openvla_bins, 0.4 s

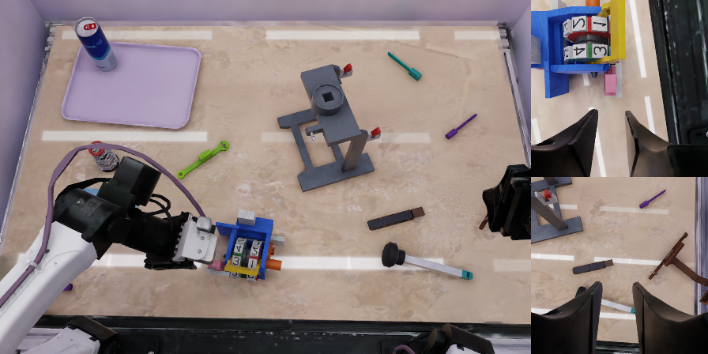R 342 23 651, -4 -56 83, 100 -6 0, 31. L -123 138 788, 70 39 60, -17 91 -39, 26. Camera 907, -2 -37 -93

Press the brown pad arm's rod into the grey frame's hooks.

128 128 128 128 128 128 96 128 128 128 127 128 128 79
